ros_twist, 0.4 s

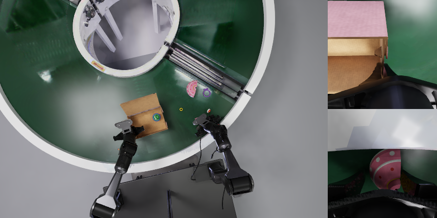R 289 -305 16, 18 8 -98, -41 91 0, 70. L 372 94 92, 48 7 -87, -6 100 4, 3. Camera 380 -85 1189, 4 -2 -100, -26 -97 1

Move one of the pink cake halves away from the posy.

right_twist: {linear: {x: 0.001, y: 0.002, z: 0.000}, angular: {x: 0.00, y: 0.00, z: 0.00}}
right_gripper: {position: 0.072}
left_twist: {linear: {x: 0.003, y: 0.031, z: -0.005}, angular: {x: 0.00, y: 0.00, z: 0.02}}
left_gripper: {position: 0.000}
